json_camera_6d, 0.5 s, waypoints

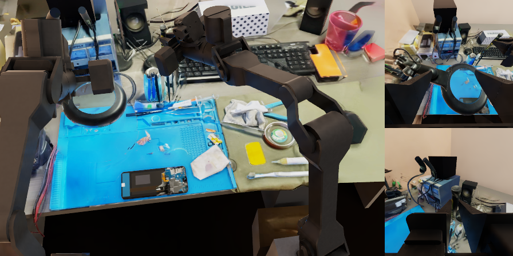R -67 -220 941, -75 -35 56, 63 -63 45, 10. L -245 -99 767, -10 -20 97, 99 -12 7, 86. Camera 859, 0 -60 -80
{"right": {"position": [-0.067, -0.220, 0.941], "rotation": [-0.196, -0.697, -0.690, 0.631, -0.628, 0.455], "gripper": 0.010}, "left": {"position": [-0.245, -0.099, 0.767], "rotation": [-0.104, -0.971, -0.213, 0.990, -0.123, 0.075], "gripper": 0.086}}

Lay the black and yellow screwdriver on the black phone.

{"right": {"position": [-0.094, -0.152, 0.958], "rotation": [-0.062, -0.967, -0.248, 0.662, -0.226, 0.714], "gripper": 0.000}, "left": {"position": [-0.245, -0.099, 0.767], "rotation": [-0.104, -0.971, -0.215, 0.990, -0.123, 0.074], "gripper": 0.086}}
